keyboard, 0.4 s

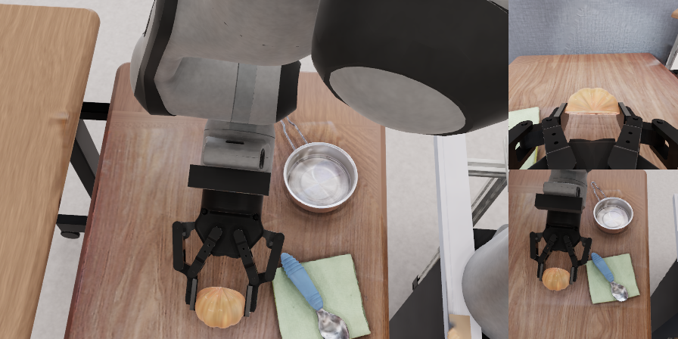R -40 754 205, -11 39 -91, -99 0 12, 56. Camera 792, 0 89 45, 100 0 0

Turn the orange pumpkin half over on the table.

> a7 f10 k2 x40
